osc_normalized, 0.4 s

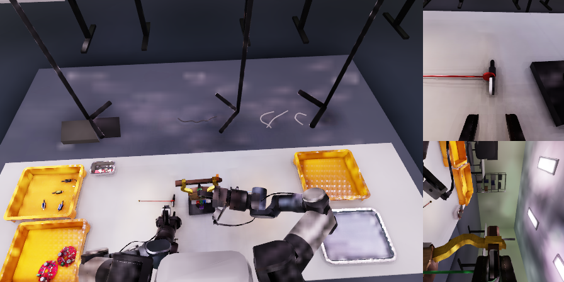R 336 6 289, 22 98 0, 1 0 100, 8. L 342 174 45, 86 -8 -50, -7 -100 3, 23. Camera -98 -22 1317, 57 -2 -82, -5 -100 -1

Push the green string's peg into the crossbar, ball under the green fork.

[0.024, -0.002, 0.000, 0.000, 0.000, 0.000, 1.00, 0.000, 0.000, 0.000, 0.000, 0.000, 0.000, 0.02]
